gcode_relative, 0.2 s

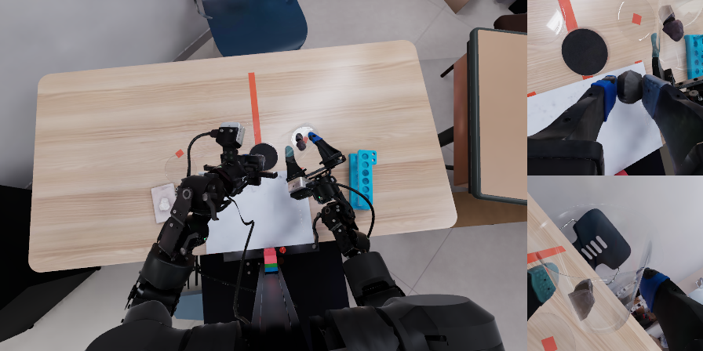R 328 -97 148, 92 37 15, 14 -65 74, 67. L 290 12 180, 44 -49 -75, -28 -87 41, 20. Camera 142 10 752, 19 -2 -98, -10 -99 0

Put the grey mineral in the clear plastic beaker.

T1 G91 G1 X0.0 Y0.0 Z0.0 A0.0 B0.0 C0.0 S60.9
T2 G91 G1 X1.0 Y-43.3 Z9.8 A-4.1 B-0.2 C-2.5 S13.2
